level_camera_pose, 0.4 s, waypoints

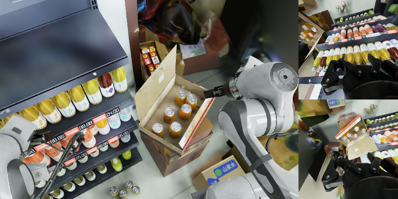R 252 744 451, -16 89 43, -96 -3 -29, 88. L -378 735 263, -13 87 47, -96 0 -28, 89. Camera 660, 0 87 49, 100 0 0
R563686363484589543404497471088 L405684316487587547404500472089

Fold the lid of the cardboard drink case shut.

R560690371483590539407499463088
